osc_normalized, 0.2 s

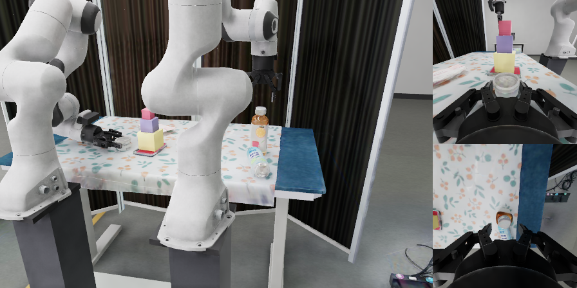R 468 -345 222, 0 0 -100, 6 -100 0, 66. L 388 198 27, 6 -97 -22, -100 -6 0, 61. Camera -744 -488 519, 90 23 -37, 25 -97 0

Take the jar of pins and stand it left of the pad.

[0.000, 0.000, 0.000, 0.000, 0.000, 0.000, -0.54, 0.000, 0.003, -0.001, -0.007, 0.000, -0.001, -1.00]
